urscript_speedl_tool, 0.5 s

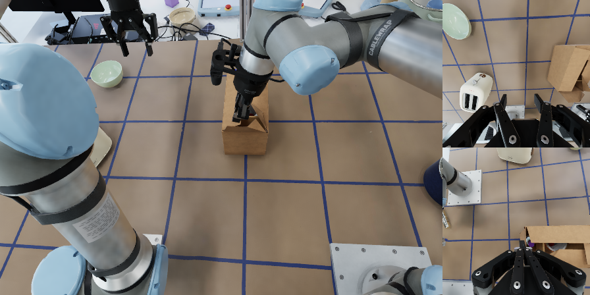R -2 538 394, -26 96 -7, 8 9 99, 0. L -270 452 570, -3 95 -30, 100 0 -9, 67. Camera 775, -7 87 49, 100 8 0

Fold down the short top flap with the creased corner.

speedl(in_tool([-0.008, -0.034, 0.044, -0.10, -0.01, -0.03]), a=5) # right
rq_move(255) # right
speedl(in_tool([0.000, 0.000, 0.000, 0.00, 0.00, 0.00]), a=5) # left
rq_move(62) # left
